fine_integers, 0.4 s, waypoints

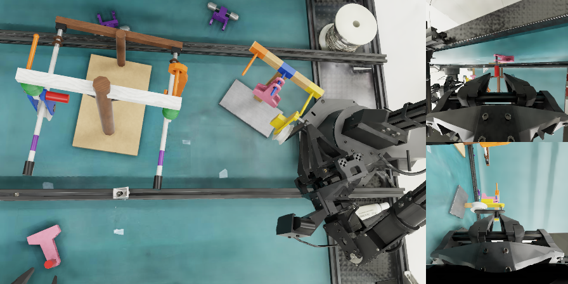R -24 -310 175, 93 35 -7, 9 -2 100, 11. L -254 130 63, 81 -33 -49, 38 93 0, 33. Camera -171 -3 758, 22 -22 -95, -3 -97 22
-2377,-30980,17515,11096,15131,14608,1141,-25408,12993,6343,4045,20541,-2335,3342

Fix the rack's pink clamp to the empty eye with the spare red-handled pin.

297,-33108,17322,10614,14825,14707,0,-23490,12247,5428,3933,20549,-2401,3274
